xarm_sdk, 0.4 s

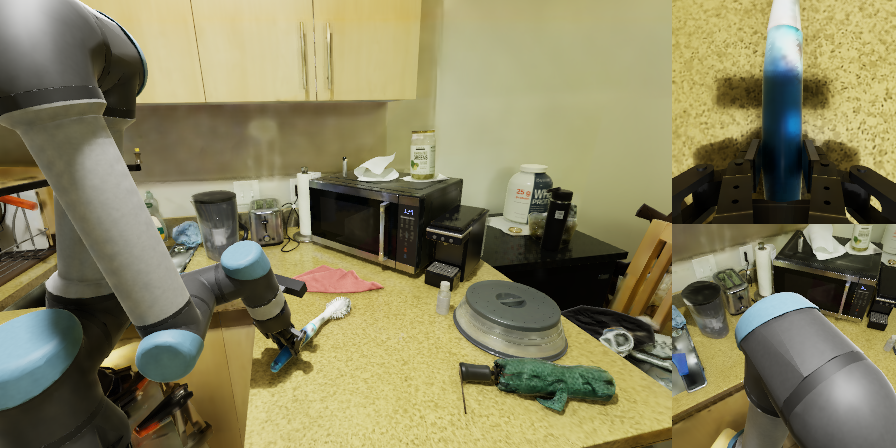R 0 -388 36, 12 -32 -94, -94 -34 0, 29. Camera -520 -94 542, 71 -62 -33, -66 -75 -2
arm.set_servo_cartesian([-0.4, -388.2, 36.2, -179.9, -19.9, -70.1])
arm.set_gripper_position(287)

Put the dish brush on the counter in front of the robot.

arm.set_servo_cartesian([-0.3, -388.0, 34.7, -179.9, -19.8, -70.2])
arm.set_gripper_position(57)
